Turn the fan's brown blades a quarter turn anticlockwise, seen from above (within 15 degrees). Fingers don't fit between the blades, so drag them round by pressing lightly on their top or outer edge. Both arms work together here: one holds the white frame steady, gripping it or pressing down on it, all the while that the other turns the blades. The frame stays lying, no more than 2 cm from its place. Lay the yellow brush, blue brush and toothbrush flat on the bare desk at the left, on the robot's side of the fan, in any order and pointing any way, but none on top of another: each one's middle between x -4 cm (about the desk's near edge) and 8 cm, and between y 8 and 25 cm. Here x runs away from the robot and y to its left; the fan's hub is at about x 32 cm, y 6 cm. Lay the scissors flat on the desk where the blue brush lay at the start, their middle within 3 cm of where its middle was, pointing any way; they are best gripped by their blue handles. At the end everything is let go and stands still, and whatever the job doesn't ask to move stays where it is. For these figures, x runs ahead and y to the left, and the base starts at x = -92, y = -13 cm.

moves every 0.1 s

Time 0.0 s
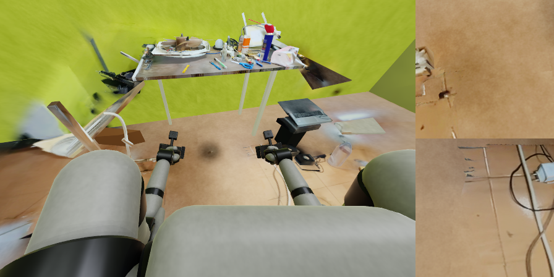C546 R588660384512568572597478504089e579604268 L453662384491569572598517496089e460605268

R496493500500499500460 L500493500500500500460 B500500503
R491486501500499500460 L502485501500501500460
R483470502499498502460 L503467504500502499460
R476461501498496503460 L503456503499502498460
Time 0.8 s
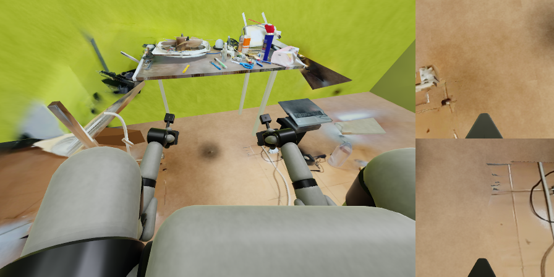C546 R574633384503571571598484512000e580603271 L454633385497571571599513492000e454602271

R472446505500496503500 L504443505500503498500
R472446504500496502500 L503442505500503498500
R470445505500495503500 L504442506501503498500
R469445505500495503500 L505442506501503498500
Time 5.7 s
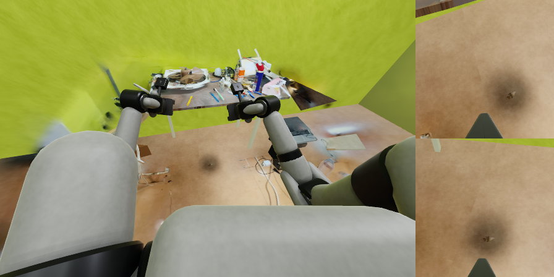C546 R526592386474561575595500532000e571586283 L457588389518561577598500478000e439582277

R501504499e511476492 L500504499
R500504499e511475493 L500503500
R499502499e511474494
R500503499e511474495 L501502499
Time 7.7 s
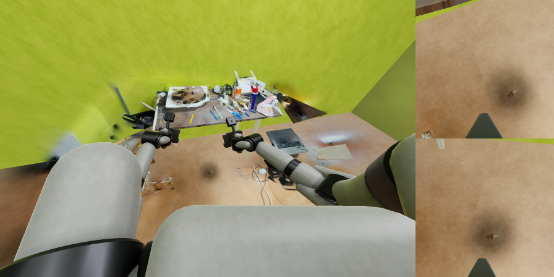C546 R525640390472562574594501534000e583587288 L457635393516562577598500479000e443596272

R503505501 L500505500
R503509499 L500508500
R500507498 L501505500
R500502499 L501501500
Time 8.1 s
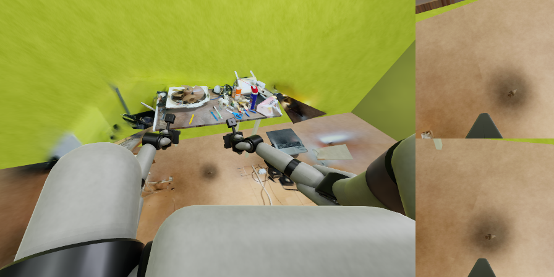C546 R526641390473561574594501533000e583586288 L457637393516562577598500479000e443597272

hold
hold
hold
hold
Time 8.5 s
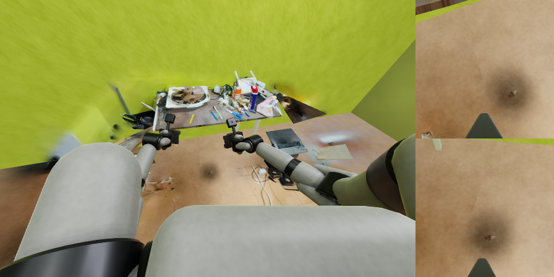C546 R526641390473561574594501533000e583585289 L457637393516562577598500479000e443597272

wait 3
B505501500
B510502499
B515503500
B518504500
B519504500
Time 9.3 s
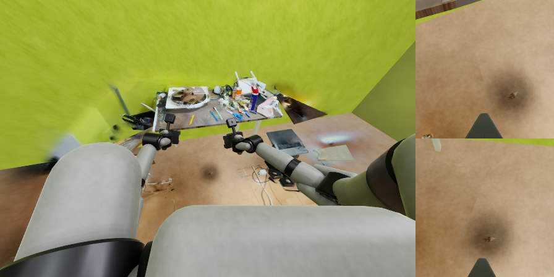C546 R526637388473561574594501533000e583581286 L456633391517562577598500479000e442592270

B518504500
B518504500
B518505500
B519505500
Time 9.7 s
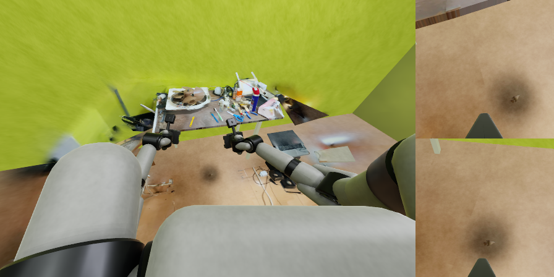C546 R523639390474561575594501533000e579583288 L454635393517562577598500478000e439595273

B519505500
B519505500
B519504500
B519504500
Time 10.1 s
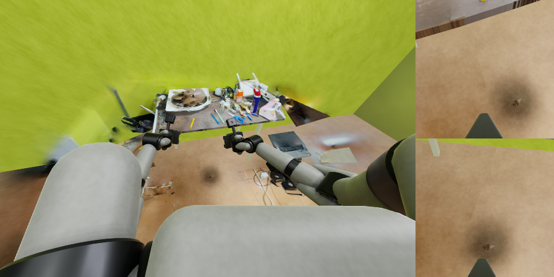C546 R525645387474561575595501533000e581590285 L455641390517562577598500478000e441601270

B519504500
B519505500
B518505500
B518505500
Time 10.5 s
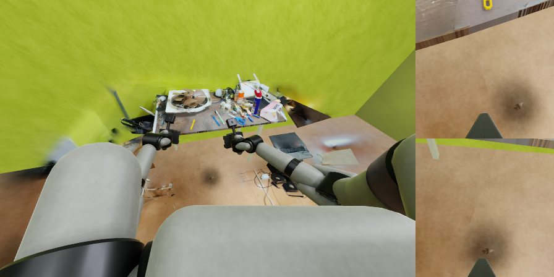C545 R527640389473561574594501533000e584584288 L457636392517562577598500479000e444595272

B518505500
B519504500
B519504500
B519504500
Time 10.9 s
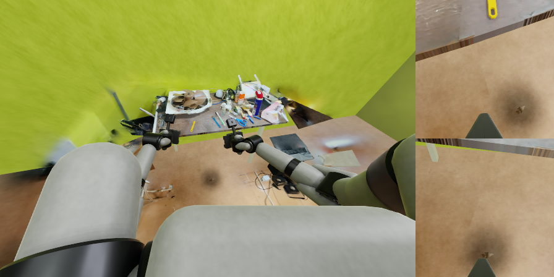C546 R524645392473561575594501533000e581589291 L455641395517562577598500479000e441600275

B519505500
B519505500
B519505500
B519505500
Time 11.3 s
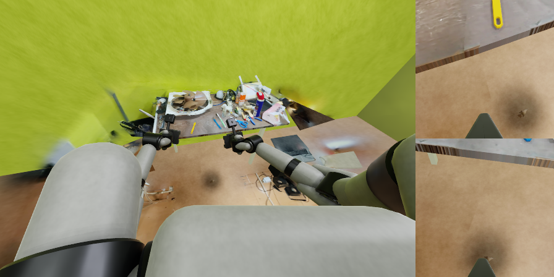C546 R524642386473561575594501533000e581586285 L455637390517562577598500479000e441597269

B518504500
B518504500
B518504500
B519505500
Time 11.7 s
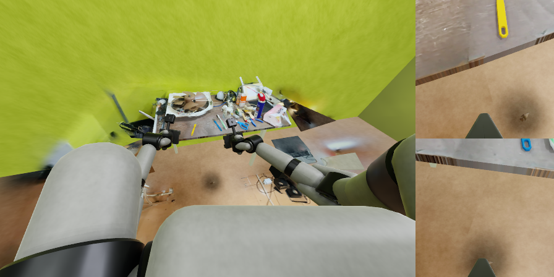C546 R526642388474561575595501532000e582586286 L456638391517562577598500478000e442597271

B519505500
B519505500
B519505500
B518504500
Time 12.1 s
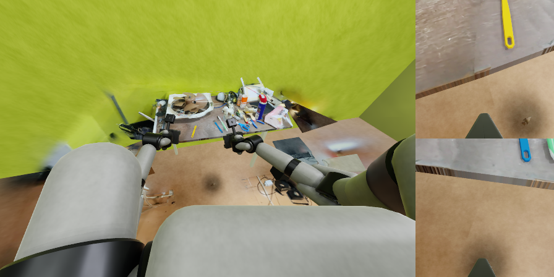C546 R524642386474561575595501532000e580586284 L455638390518562577597500478000e439597270

B518504500
B518504500
B519505500
B519505500
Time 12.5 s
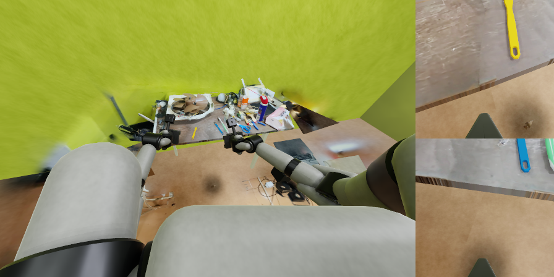C546 R524639387474561575595501532000e580583285 L455635390517562577598500478000e440594270

B519505500
B519505500
B519505500
B519504500
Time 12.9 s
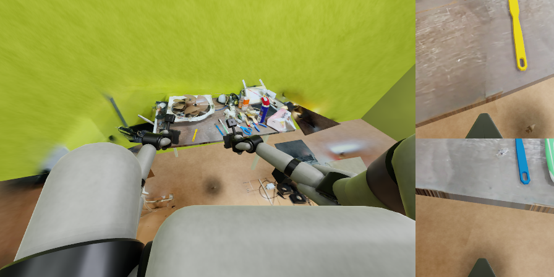C546 R528639386475561575595501532000e583583283 L459634390518562577597500477000e443594269

B519504500
B518504500
B518505500
B518505500
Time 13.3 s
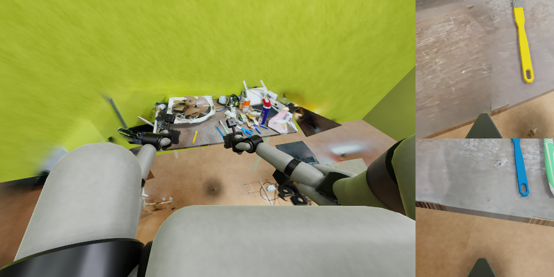C547 R527644384473561574594501533000e583588283 L457640387517562577598500479000e443599266

B519505500
B519505500
B519504500
B519504500
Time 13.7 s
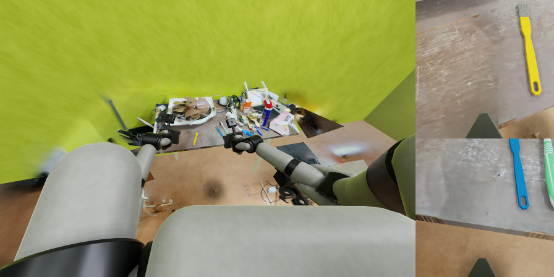C546 R524640385473561575594501533000e581584284 L454636388517562577598500479000e440595268

B519504500
B519505500
B519505500
B518505500
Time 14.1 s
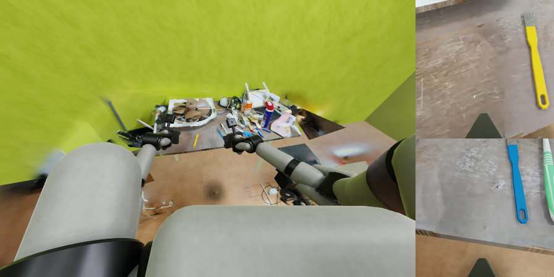C545 R523634390474561575594501533000e579578288 L453630393517562577598500479000e439590272

B518505500
B518504500
B519504500
B519504500
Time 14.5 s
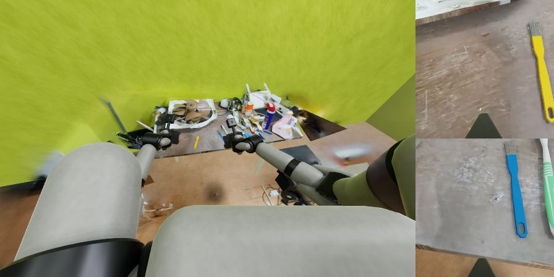C545 R525639389474561575595501533000e581584287 L456635392517562577598500478000e441595272

B519505500
B519505500
B519505500
B519505500
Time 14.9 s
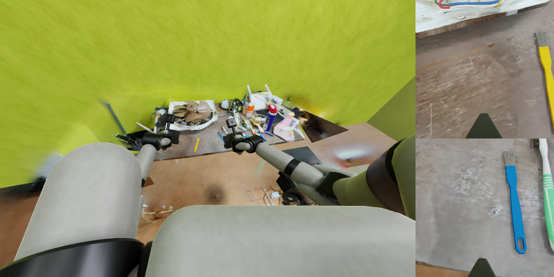C546 R524641386473561574594501533000e581585284 L454637389517562577598500479000e441597268

B519504500
B518504500
B518504500
B518505500
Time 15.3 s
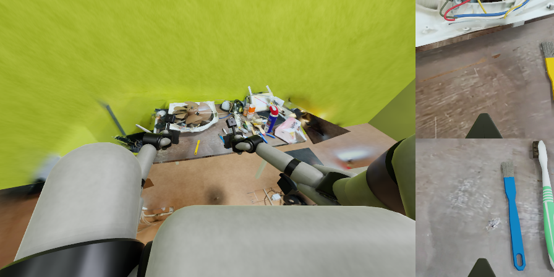C546 R524643384473561574594501534000e581587283 L455639386516562577598500479000e441598266

B519505500
B519505500
B519505500
B519504500
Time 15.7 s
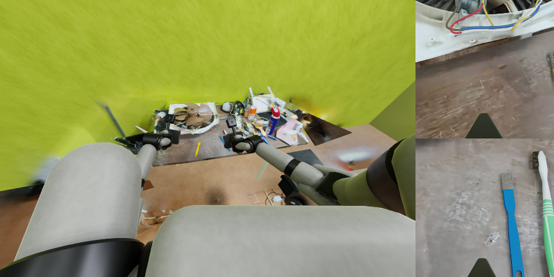C545 R526640391473561574594501534000e583584290 L456636394516562577598500479000e443595273

B519504500
B519504500
B519505500
B518505500
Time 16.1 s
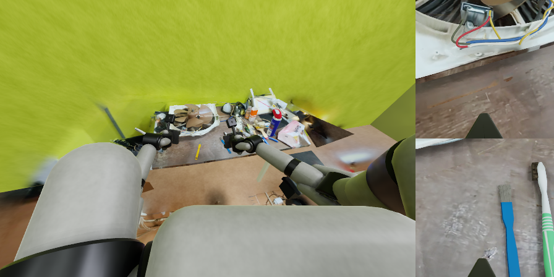C546 R525643390473561574594501533000e582587288 L456638393517562577598500479000e442598272

B518505500
B518505500
B518504500
B519504500
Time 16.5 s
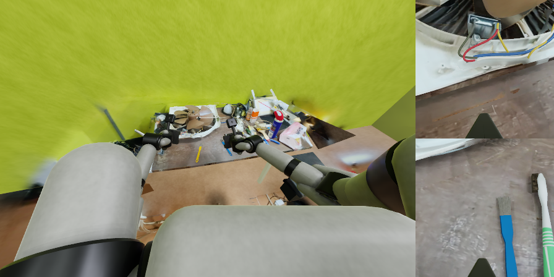C546 R524641390473561574594501534000e581585289 L454637393516562577598500479000e441596272

B519504500
B519505500
B519505500
B519505500
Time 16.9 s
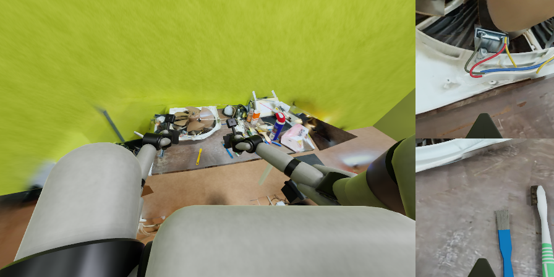C546 R526641388473561574594501533000e583585286 L456637391517562577598500479000e443597270

B519505500
B519505500
B519504500
B518504500
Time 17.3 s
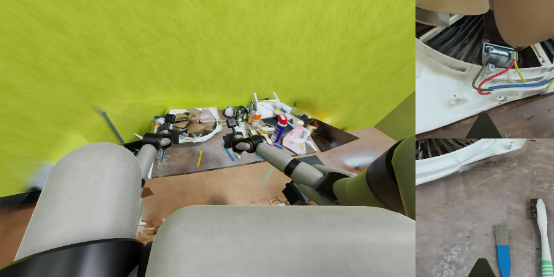C546 R524638392473561575594501533000e581582290 L455634395517562577598500479000e441593274

B518504500
B518505500
B519505500
B519505500
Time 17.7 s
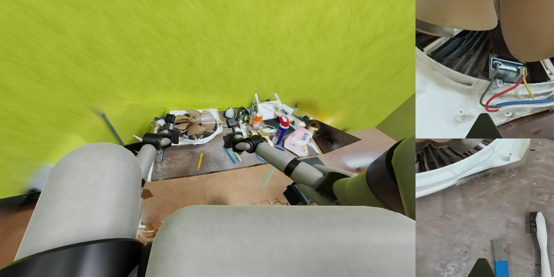C546 R527642387474561575595501533000e583586285 L458638391517562577598500478000e443597270

B519505500
B519504500
B519504500
B518504500
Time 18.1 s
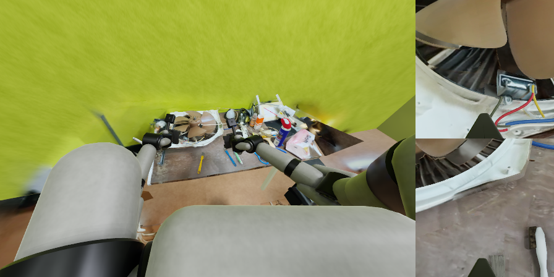C546 R526644386473561574594501534000e583588285 L456640389516562577598500479000e443599268

B518505500
B518505500
B519505500
B519505500
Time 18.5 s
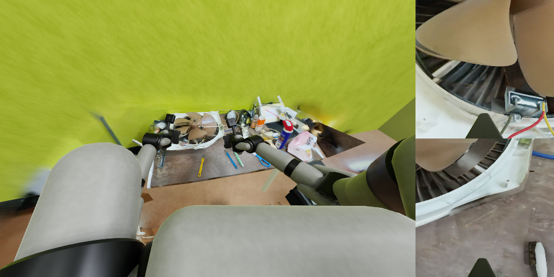C546 R525642389473561574594501533000e582586287 L456638392517562577598500479000e442597271

B519504500
B519504500
B519504500
B519505500
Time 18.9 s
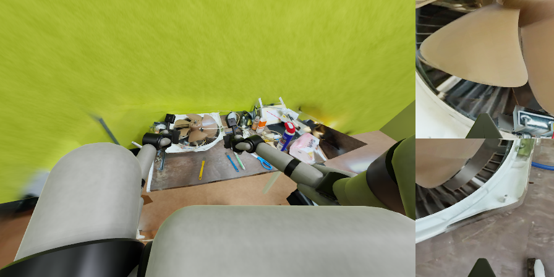C546 R528641388474561575595501533000e584585286 L458637391517562577598500478000e444596270

B519505500
B519505500
B518505500
B518504500
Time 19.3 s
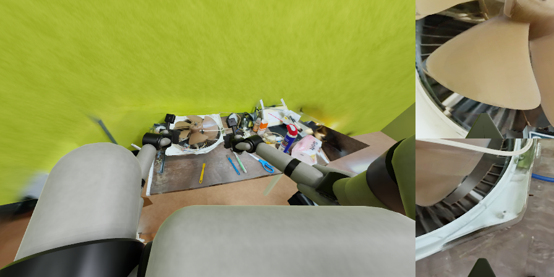C546 R525643386473561574594501534000e583587285 L456639388516562577598500480000e443598267

B518504500
B519504500
B519505500
B519505500
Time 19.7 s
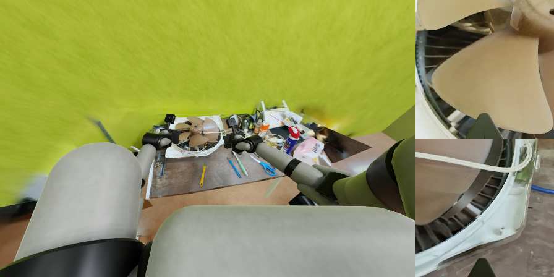C547 R527642388473561575594501533000e584586286 L458637391517562577598500479000e444597270

B514504500
B509502500
hold
hold
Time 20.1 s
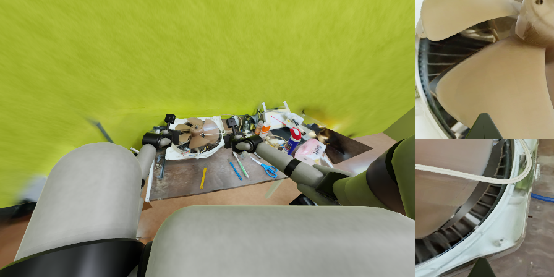C546 R524640390473561574594501534000e582584289 L455635393516562577598500480000e442595272

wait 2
R500501502499500500500 L500501502
R500504504498500499500 L500503504499500500500
R501505504e491506499 L500504505498500500500
R498502505498500500500e489508498 L502501506498500500500
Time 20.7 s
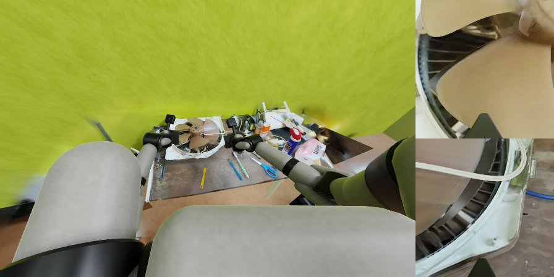C546 R526641392474563574594500533000e580584290 L454637394516563576598499480000e442594274

R497503504497500500500 L501502507498500501500
R495506501497499499500 L501503505
R498506503497499499500 L501503505498501501500
R500506504e489506499 L502503506497501501500
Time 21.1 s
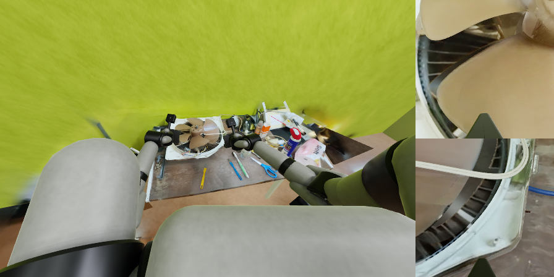C546 R525643393474565571595501533000e578586290 L454639395515565575598500480000e443593276

R499503504498499499500e488508498 L502502506
R498504503498500499500 L502502506498500500500
R494506501497499499500 L501504505
R497505502497500500500 L501503505498500500500
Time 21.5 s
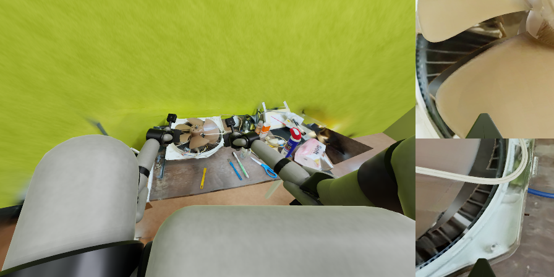C546 R525645395475567570595501533000e573588291 L454641398515568572598499481000e444592280

R500505503497500499500e489504501 L502503505497501501500
R499503505e487504501 L502502506
R497503504498500500500 L502502506498500501500
R497509500496499499500 L501503505498500500500
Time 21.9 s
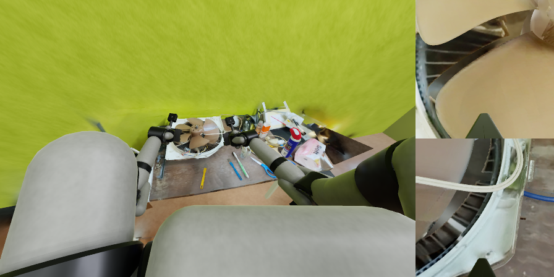C546 R525647397476569568595501532000e570588292 L454643400514570570598499480000e446590283

R499507502496499499500 L502503506498501500500
R499503504e489501503 L501502505498501501500
R498501506498500499500e487501503 L502500503
R498504504 L502498502
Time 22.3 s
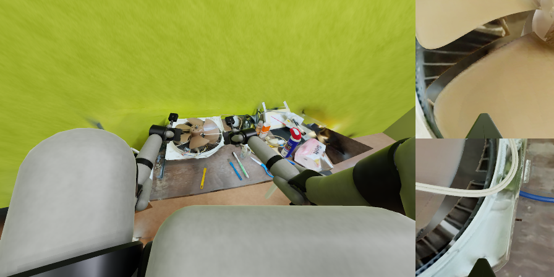C546 R526647400477570567595500532000e567588293 L454644401514571569598499480000e447588286

R497507501497499499500
R499506503497499499500
R499503506498499499500
R497499506499500499500e489497505
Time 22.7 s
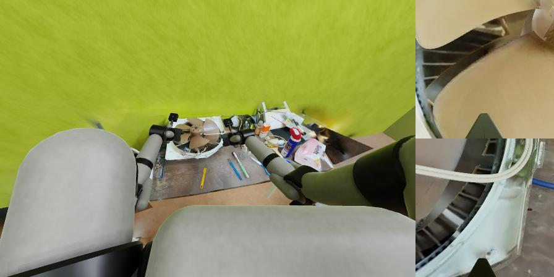C546 R525652400478574563595501533000e563586296 L454644401514572568598500480000e447588286

R499500506498500499500e488497505
R497504504497499500500
R498507501496499499500
R500505502
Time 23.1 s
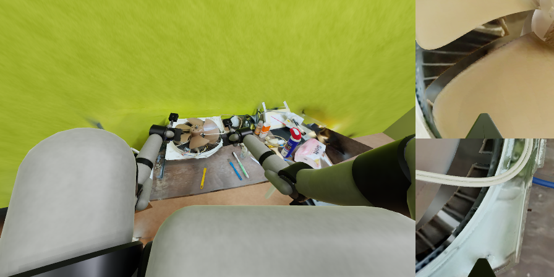C546 R525654401478577561595501533000e560585298 L454644401515572568598500480000e447588286

R499501506
R498501505
R498503502
R498504502
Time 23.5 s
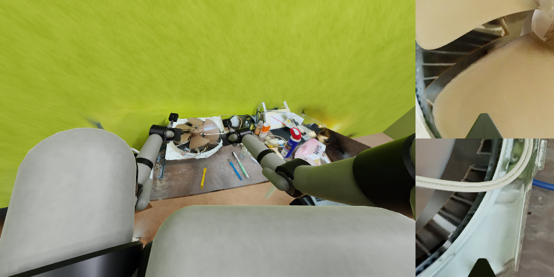C546 R525656402479577561595501533000e558583299 L454644401515572568598500480000e447588286

R499504501
R499502501
R499502501
R499503501
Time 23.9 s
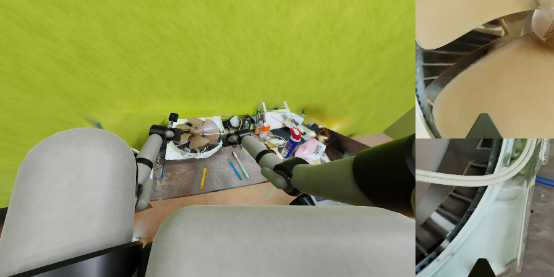C546 R525658402479577561595501533000e557583300 L454644401515572568598500480000e447588286

R499502501
R499502502
R499502502
R499502501
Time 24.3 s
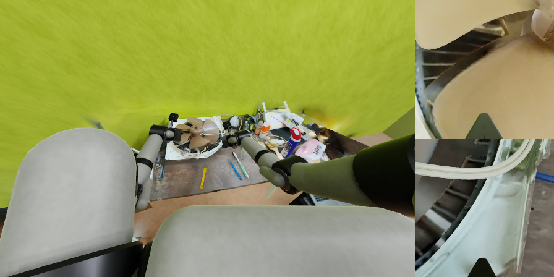C546 R525660402479577561595500532000e555582301 L454644401515572568598500480000e447588286

R498502501
R500500500 L500500500
R500500500
R500498501
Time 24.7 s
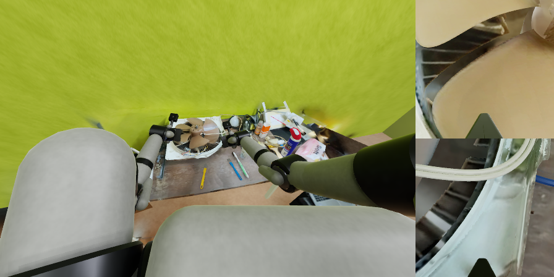C546 R525660403479576561595500533000e555581301 L454644401514572568598500480000e447588286

hold
R499501499
R499502500
R500503499
R500502499
hold
